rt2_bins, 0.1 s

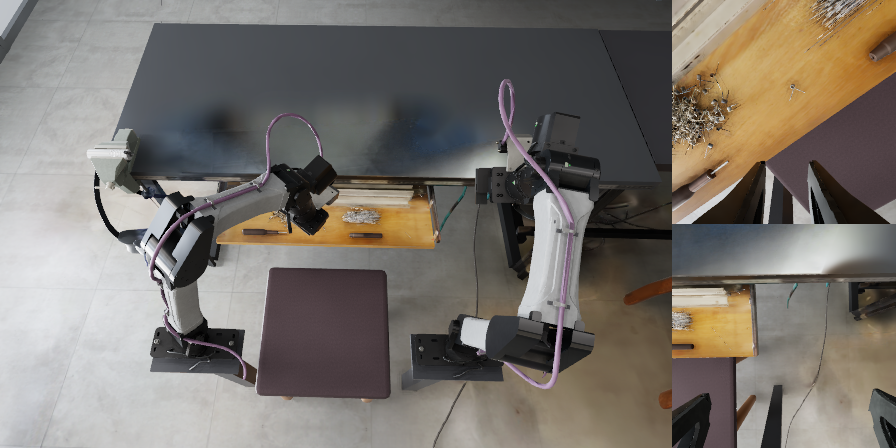R 275 -355 300, 46 -1 -89, 1 -100 2, 90. L 294 50 88, 16 -10 -98, -61 -79 -1, 25. Camera -160 -33 977, 46 2 -89, 3 -100 -1

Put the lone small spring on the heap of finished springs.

0 128 128 128 128 128 128 0 129 126 126 128 128 128 186
